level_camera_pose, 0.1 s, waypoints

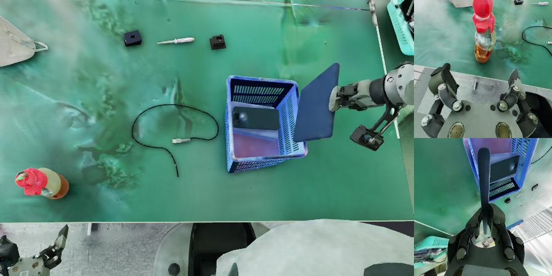R 384 617 269, -36 92 14, -91 -38 17, 8. L -332 715 -44, -17 46 87, 98 0 20, 115. Camera 853, 9 96 26, 100 -10 0
R596654317464592514409462517008 L417679239483546587598500520115

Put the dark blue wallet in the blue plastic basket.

R586654319482598495402481498000 L417679239483545587598500520115
